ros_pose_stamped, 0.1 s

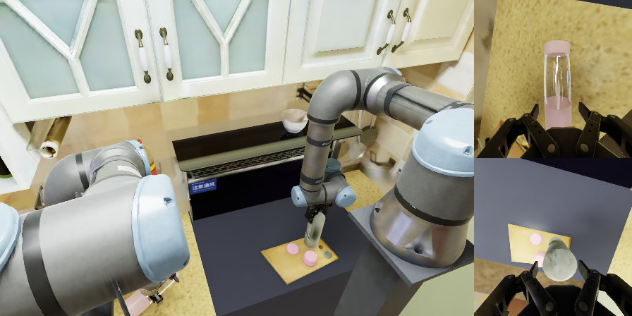R 482 -509 206, 1 0 -100, 24 -97 0, 87. L 454 264 85, 35 18 -92, -81 -44 -39, 87. Camera -214 114 1203, 75 -26 -61, -32 -95 0
right_pose: {position: {x: 0.4817, y: -0.5087, z: 0.2059}, orientation: {x: 0.993, y: 0.122, z: 0.003, w: 0.000}}
right_gripper: {position: 0.0869}
left_pose: {position: {x: 0.4535, y: 0.2642, z: 0.0847}, orientation: {x: -0.841, y: 0.501, z: -0.107, w: 0.170}}
left_gripper: {position: 0.0874}

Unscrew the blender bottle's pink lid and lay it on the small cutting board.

right_pose: {position: {x: 0.4818, y: -0.5087, z: 0.2470}, orientation: {x: 0.993, y: 0.122, z: 0.003, w: 0.000}}
right_gripper: {position: 0.0876}
left_pose: {position: {x: 0.4684, y: 0.2731, z: 0.0401}, orientation: {x: -0.841, y: 0.501, z: -0.108, w: 0.170}}
left_gripper: {position: 0.0876}
